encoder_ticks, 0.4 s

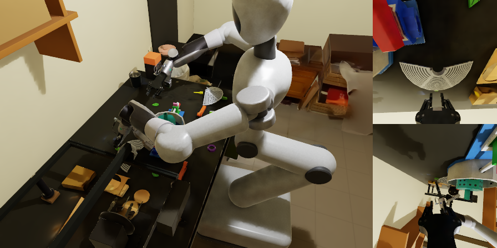R joints 81 47 -102 -71 -119 7 -43, 538 -87 173, 24 84 -49, -97 19 -15, 33. L joints -73 30 89 -60 69 -41 -35, 610 200 53, 43 -3 -90, 10 99 1, 27. Camera 44 879 976, 21 -69 -69, -96 -29 0
2965,2580,892,1238,689,2124,1555,33,1220,2385,3065,1368,2833,1586,1650,27

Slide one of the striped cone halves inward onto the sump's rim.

2965,2580,892,1238,689,2124,1555,32,1229,2360,3074,1411,2849,1596,1669,28
